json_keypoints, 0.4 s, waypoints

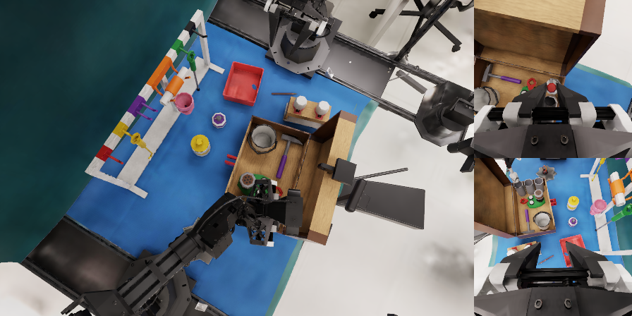R 3 -254 280, -1 70 -71, 100 2 1, 49. L -194 115 176, -51 -25 -82, -42 91 -2, 17. Camera -118 201 891, 12 -22 -97, -87 -49 0
{"right": {"points": [4.0, -338.4, 365.1, -31.4, -254.3, 279.7, 37.9, -253.3, 280.2]}, "left": {"points": [-132.5, 144.9, 274.6, -201.9, 131.5, 175.8, -186.4, 97.6, 176.5]}}

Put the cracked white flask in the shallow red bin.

{"right": {"points": [3.9, -338.4, 365.1, -31.9, -254.3, 279.7, 38.5, -253.3, 280.1]}, "left": {"points": [-75.7, 56.6, 293.1, -121.3, 34.0, 183.7, -119.2, 10.7, 190.4]}}
